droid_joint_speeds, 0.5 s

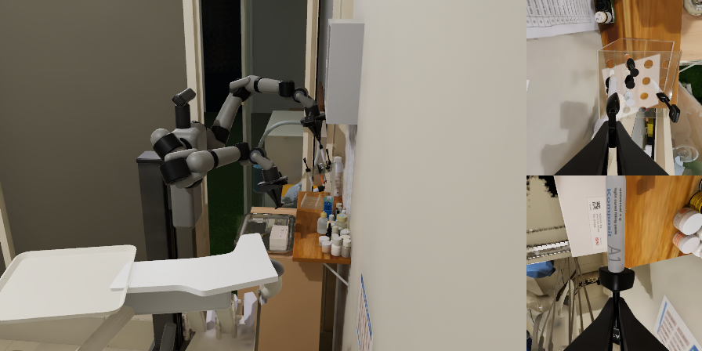R joints 43 114 91 -149 14 62 -88, 385 -244 149, 28 -23 -93, 96 -2 29, 4. L joints 27 157 86 -97 56 35 -76, 523 91 308, 28 -5 -96, -95 13 -28, 6. Camera 487 -1752 810, -10 93 -34, 99 10 0

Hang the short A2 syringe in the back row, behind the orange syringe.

[0.00, 0.00, 0.00, 0.00, 0.00, 0.00, 0.00, 1.00, 0.04, 0.05, -0.01, 0.02, 0.00, 0.00, 0.05, 0.99]
